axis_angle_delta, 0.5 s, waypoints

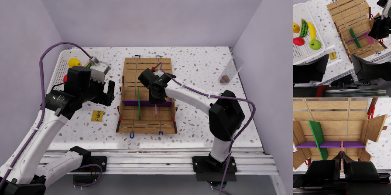R 293 -33 93, 43 -1 -90, -1 -100 0, 4. L 258 200 232, 69 -28 -66, -38 -92 -1, 84. Camera -118 14 850, 50 0 -87, 0 -100 0

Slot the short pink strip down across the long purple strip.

right position: 0.0 0.0 -2.0; rotation: -0.54 0.84 0.07 0.4; gripper: 0.0
left position: 0.0 0.0 0.0; gripper: 8.4
